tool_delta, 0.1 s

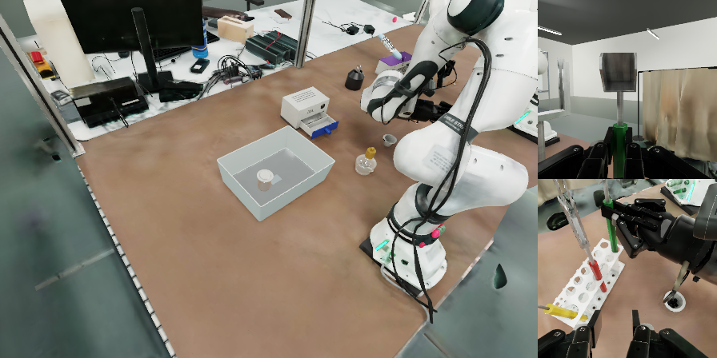R 679 559 994, 8 79 -61, -99 0 -13, 37. L 720 566 802, 92 -10 -37, -37 0 -93, 16. Camera 788, 5 76 65, 100 -7 0

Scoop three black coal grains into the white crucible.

R500500500500500500501 L481501498500500500484
